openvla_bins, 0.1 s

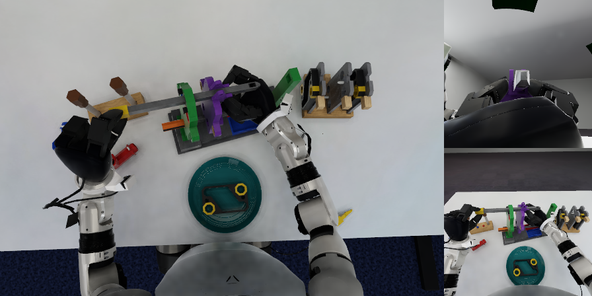R 7 -107 538, -73 2 -68, -21 -96 20, 26, tips -12 65 124, -13 99 122, -48 41 56. L -185 -58 493, 38 -88 28, 15 -24 -96, 17, tips 7 65 122, 9 89 129, 47 35 55. Camera 692, 1 -20 -98

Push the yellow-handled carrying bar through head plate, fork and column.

128 128 128 128 128 128 5 128 128 128 128 128 128 128 128 128 130 128 128 128 128 128 0 128 128 128 128 128 128 128 128 128
